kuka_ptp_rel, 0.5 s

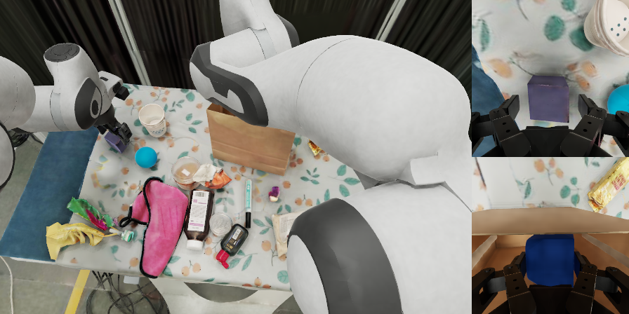R joints 9 17 11 -109 -12 117 -7, 561 -82 202, -7 -17 -98, -20 -96 18, 56. L joints 9 24 0 -125 1 149 -16, 553 336 49, -1 1 -100, -35 -93 0, 74. Camera 96 -67 866, 46 4 -89, 10 -100 0

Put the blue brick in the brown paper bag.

R: PTP_REL {A1 0.19, A2 4.13, A3 -1.04, A4 -2.58, A5 -1.89, A6 6.78, A7 1.59}
R: GRIP(21.6)
L: PTP_REL {A1 -0.04, A2 0.06, A3 0.00, A4 0.15, A5 -0.04, A6 -0.26, A7 -0.13}
L: GRIP(34.1)
